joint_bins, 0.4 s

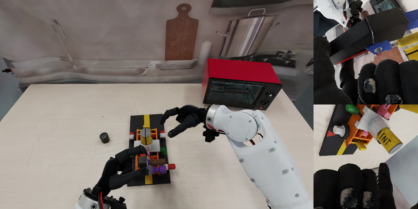R joints -78 -65 76 -100 -28 -11 48, 431 -51 205, -44 80 -40, -89 -32 34, 58, tips -28 -116 198, -19 -198 197, -4 -127 90, 6 -125 86, 10 -127 69. L joints 69 -35 -3 -114 5 -15 69, 291 26 259, 2 -97 25, 100 3 1, 27, tips -25 140 190, -21 171 182, -11 134 94, -1 132 79, 10 126 67. Camera 93 -15 699, 68 1 -73, 0 -100 -2

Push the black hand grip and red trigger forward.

128 128 128 128 128 128 128 173 128 128 128 128 128 128 128 128 128 128 128 128 128 128 128 124 126 125 132 123 125 124 33 128 128 128 128 128 128 128 128 128 128 128 128 128 128 128
